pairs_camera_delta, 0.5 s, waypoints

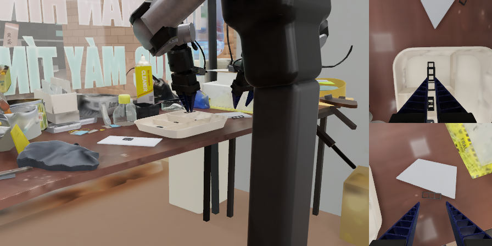R 221 -70 1405, -20 74 64, 85 -18 49, 55. L 20 -51 1339, 21 89 41, 73 13 -67, 15. Camera 285, 0 -98 -21

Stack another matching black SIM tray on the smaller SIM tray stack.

R: position x=-1 y=-4 z=+8 rotation rx=-1.5 ry=-38.7 rz=-18.7 grip=-21 | L: position x=+3 y=+23 z=+8 rotation rx=-0.8 ry=+0.0 rz=-0.1 grip=-6
